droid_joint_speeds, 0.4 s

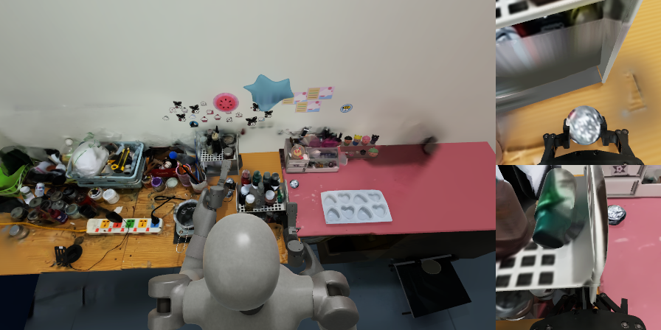R joints -27 16 -18 -130 20 37 -28, 394 -155 78, 87 4 -50, 5 -100 0, 3. L joints -21 2 18 -85 -15 59 9, 585 110 27, 69 -13 -71, -20 -98 -1, 36. Camera -87 -15 1191, 56 2 -83, 0 -100 -3

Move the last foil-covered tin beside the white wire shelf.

[0.00, 0.00, 0.00, 0.00, 0.00, 0.00, 0.00, 1.00, -0.03, 0.11, 0.12, 0.03, -0.30, -0.06, 0.19, 0.17]
